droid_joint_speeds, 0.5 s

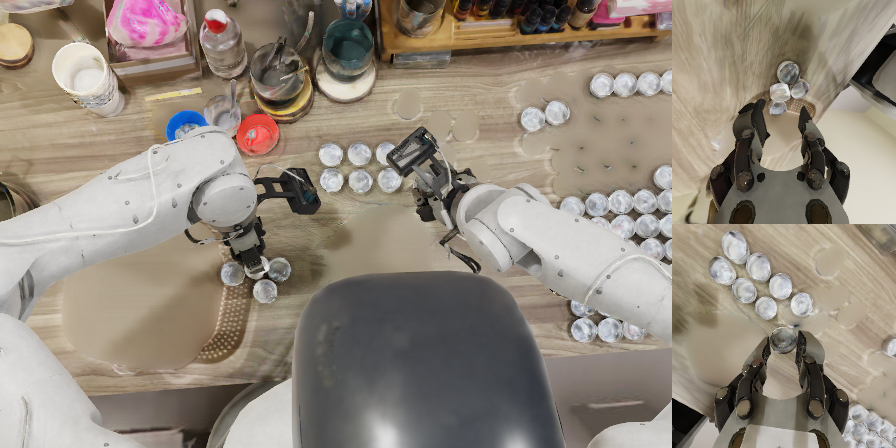R joints -40 -42 13 -106 -34 20 45, 398 -103 61, 40 33 -85, 64 -77 0, 36. L joints 12 -49 12 -95 6 -14 -69, 294 163 75, -29 -10 -95, -87 -39 30, 42. Camera 139 39 1342, 16 0 -99, -1 -100 0

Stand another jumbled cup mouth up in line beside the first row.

[0.09, -0.13, -0.03, 0.16, 0.02, -0.03, 0.20, 0.72, -0.01, -0.07, 0.07, -0.08, 0.18, 0.15, -0.03, 0.65]
